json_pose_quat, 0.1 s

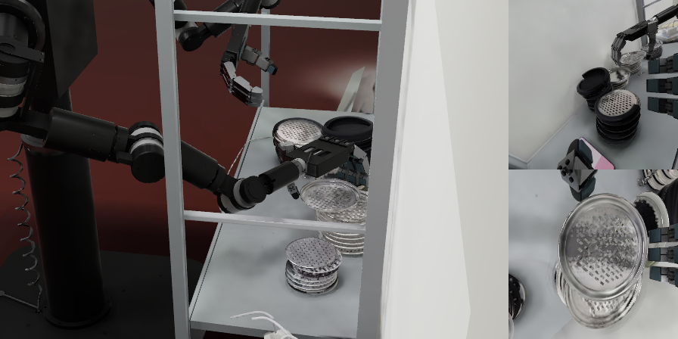R 601 31 109, 0 0 -100, -95 -30 0, 114, tips -112 -40 144, -161 -173 131, -136 -196 131, -110 -215 123. L 424 447 230, 94 1 -34, 1 -100 -1, 114, tips -112 41 144, -161 174 130, -136 197 129, -109 215 121. Camera 724 -1756 1183, -13 86 -49, 99 15 0
{"right": {"position": [0.601, 0.031, 0.109], "rotation": [0.001, 0.808, -0.590, -0.002], "gripper": 0.114, "thumb": [-0.112, -0.040, 0.144], "index": [-0.161, -0.173, 0.131], "middle": [-0.136, -0.196, 0.131], "ring": [-0.110, -0.215, 0.123]}, "left": {"position": [0.424, 0.447, 0.230], "rotation": [0.006, -0.819, -0.001, -0.573], "gripper": 0.114, "thumb": [-0.112, 0.041, 0.144], "index": [-0.161, 0.174, 0.130], "middle": [-0.136, 0.197, 0.129], "ring": [-0.109, 0.215, 0.121]}}

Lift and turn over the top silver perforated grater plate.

{"right": {"position": [0.602, 0.030, 0.107], "rotation": [0.002, 0.810, -0.586, -0.003], "middle": [-0.136, -0.195, 0.131], "ring": [-0.109, -0.214, 0.123]}, "left": {"rotation": [0.006, -0.820, 0.000, -0.573], "middle": [-0.135, 0.196, 0.130], "ring": [-0.109, 0.215, 0.122]}}
